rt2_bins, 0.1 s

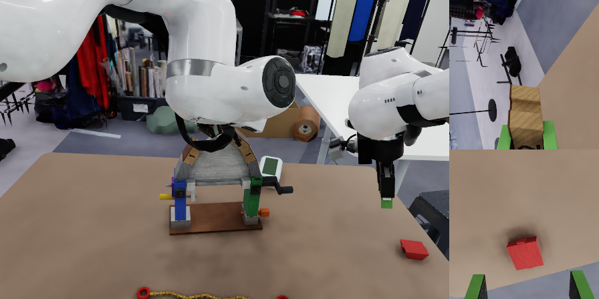R 487 -399 149, -8 -28 -96, 94 -33 2, 64. L 567 76 304, 77 43 -48, -26 -48 -84, 24. Camera -115 16 593, 87 -3 -49, -1 -100 6

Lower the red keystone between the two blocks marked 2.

0 127 122 126 135 128 136 68 125 124 129 123 119 129 255
